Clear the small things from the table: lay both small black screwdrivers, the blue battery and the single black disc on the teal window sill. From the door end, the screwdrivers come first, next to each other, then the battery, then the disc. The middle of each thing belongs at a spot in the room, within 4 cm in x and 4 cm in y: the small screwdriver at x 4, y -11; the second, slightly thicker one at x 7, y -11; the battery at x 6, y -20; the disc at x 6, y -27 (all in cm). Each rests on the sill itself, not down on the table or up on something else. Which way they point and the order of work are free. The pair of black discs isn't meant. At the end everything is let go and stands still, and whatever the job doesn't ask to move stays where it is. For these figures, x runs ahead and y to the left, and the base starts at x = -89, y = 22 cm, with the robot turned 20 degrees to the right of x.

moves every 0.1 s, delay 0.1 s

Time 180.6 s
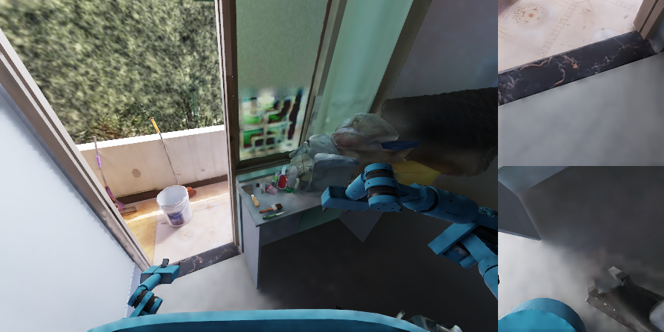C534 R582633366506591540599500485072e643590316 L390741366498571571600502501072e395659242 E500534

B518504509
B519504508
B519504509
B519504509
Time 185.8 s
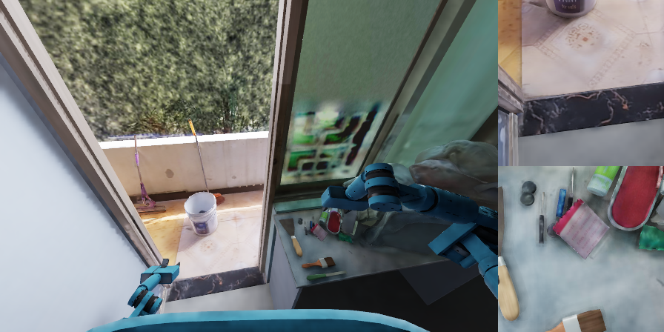C535 R587634367506591540599500486072e649591317 L396742365497571570600502503072e402660241 E500534

B519504508
B519504508
B519504508
B519504508
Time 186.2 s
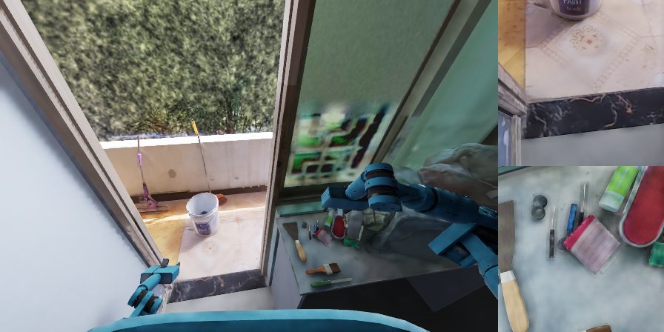C535 R584634363506591540599500485072e646590313 L393742363498571571600502502072e398660239 E500534

B519503509
B519503509
B519504509
B519504509
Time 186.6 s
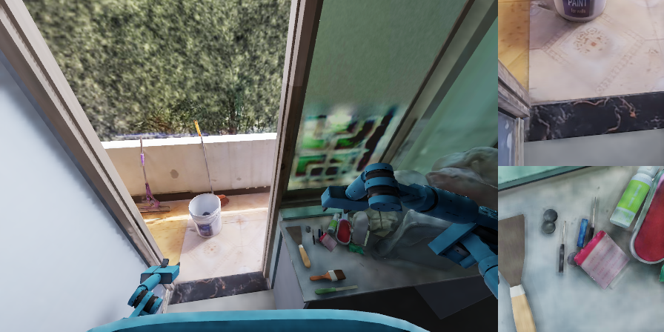C534 R581633365506591540599500485072e643590315 L390741364497571570600502502072e395659240 E500534

B519504508
B514503506
B509502504
B505501502
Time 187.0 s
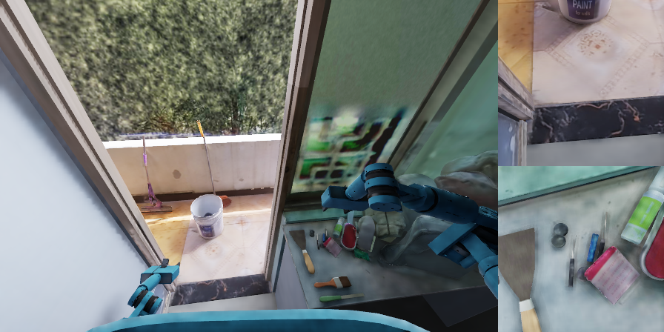C534 R584632363506591540599500485072e646589312 L392740363498571571600502502072e398658238 E500534

hold
hold
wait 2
R498505498498500501494
R497511497496501501494
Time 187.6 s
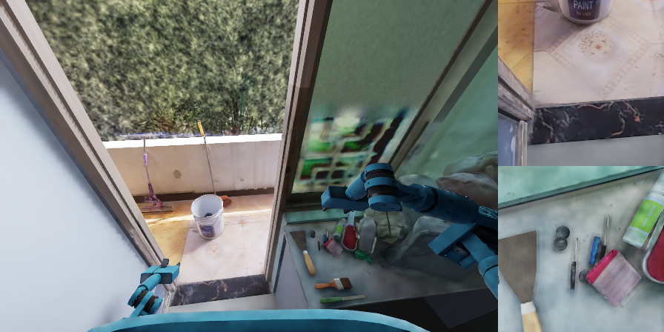C534 R584633362506592540599500485071e645590312 L393740362498571571600502502072e398658238 E500534

R498513498496501501500e489522498
R498513498496500501486e487528497
R495515496495500501486
R496514497495501501494
